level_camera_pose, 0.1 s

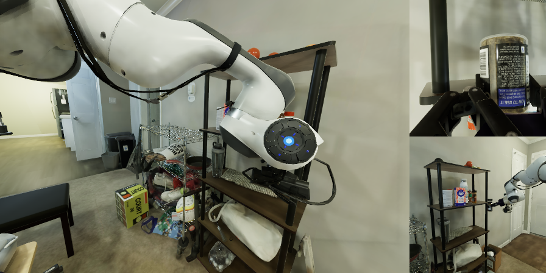R 271 157 479, 42 35 84, -89 -2 46, 51. Camera 124, 1 20 98, 100 -5 0
R568539370542535584411498546051

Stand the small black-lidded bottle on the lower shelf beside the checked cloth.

R569550371548534581414500551011
